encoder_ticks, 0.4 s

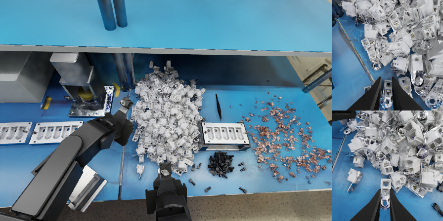R joints -14 4 24 -93 -4 -20 61, 491 -100 50, 69 6 -72, 8 -100 -1, 13. L joints 55 4 -29 25 18 -20 -38, 674 6 41, 52 -39 -76, -59 -81 1, 16. Camera 432 -68 553, 50 -10 -86, -7 -99 8
1886,2088,2323,993,2001,1821,2745,13,2672,2094,1722,2338,2248,1824,1620,16

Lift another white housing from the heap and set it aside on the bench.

1918,2139,2302,879,1989,1824,2787,5,2672,2094,1722,2338,2248,1824,1620,16
